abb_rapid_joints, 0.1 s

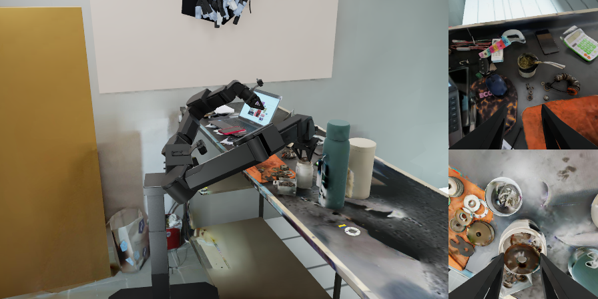R joints -129 32 114 -73 -123 8 84, 627 -164 126, 18 19 -96, 70 -71 -1, 41. L joints 137 -59 -95 108 93 48 -81, 544 318 224, 77 0 -64, 0 -100 0, 40. Torso joints 120. Base. Camera 79 -1732 756, 12 93 -34, 99 -13 0
T_ROB_R: MoveAbsJ [-129.3,31.7,113.7,-73.3,-123.2,7.6,83.5], vmax, fine, tool0;
T_ROB_R: g_MoveTo 40.7;
T_ROB_L: MoveAbsJ [137.0,-59.3,-94.5,107.7,93.0,48.1,-80.7], vmax, fine, tool0;
T_ROB_L: g_MoveTo 40.1;
Set_torso [120.0];
Set_base [0.0,0.0,0.0];

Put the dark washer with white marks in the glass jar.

T_ROB_R: MoveAbsJ [-129.3,31.9,113.6,-73.6,-123.2,7.4,83.1], vmax, fine, tool0;
T_ROB_R: g_MoveTo 30.6;
T_ROB_L: g_MoveTo 39.4;
